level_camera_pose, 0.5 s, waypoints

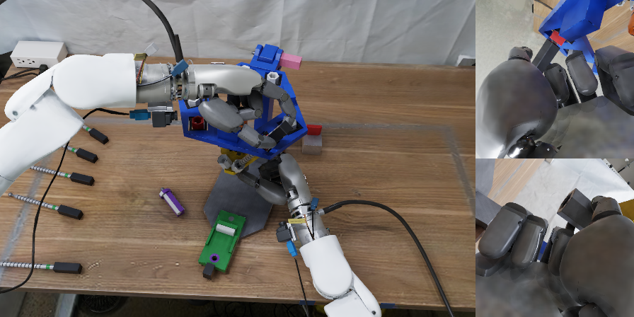R 8 687 528, -95 -2 31, -32 1 -95, 32, tips -31 -146 235, -28 -188 237, -7 -141 131, 15 -145 126, 32 -144 124. L 63 494 429, 60 70 -38, 60 -8 80, 26, tips -48 143 237, -47 176 237, -18 134 146, 1 139 144, 16 150 121. Camera 853, 0 79 61, 100 -1 0
R502672382405498531468501405032t500500500i500500500m500500500r500500500l500500500 L516623357560570462560492580026t500500500i500500500m500500500r500500500l500500500

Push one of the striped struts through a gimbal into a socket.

R502673382405499532468500405000t500501500 L515622358560570461560493580029t500501500i500499500
